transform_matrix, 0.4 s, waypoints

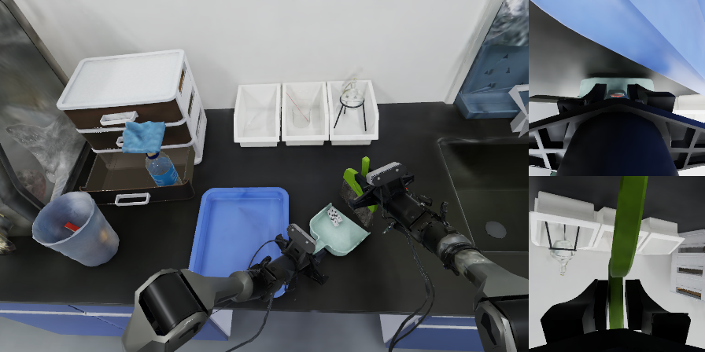R 480 -168 176, 84 42 -34, -46 88 -6, 16. L 337 -45 39, 61 -56 -56, 68 74 0, 26. Camera -8 -4 852, 58 11 -81, 7 -99 -9
right matrix: -0.275 -0.463 0.843 0.480 -0.206 0.884 0.419 -0.168 -0.939 -0.058 -0.339 0.176; gripper: 0.016
left matrix: -0.412 0.678 0.609 0.337 0.376 0.735 -0.564 -0.045 -0.830 -0.004 -0.558 0.039; gripper: 0.026

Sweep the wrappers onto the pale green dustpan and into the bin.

right matrix: -0.259 -0.466 0.846 0.480 -0.201 0.883 0.424 -0.168 -0.945 -0.060 -0.322 0.184; gripper: 0.010
left matrix: -0.412 0.678 0.609 0.337 0.375 0.735 -0.565 -0.045 -0.831 -0.004 -0.557 0.039; gripper: 0.000
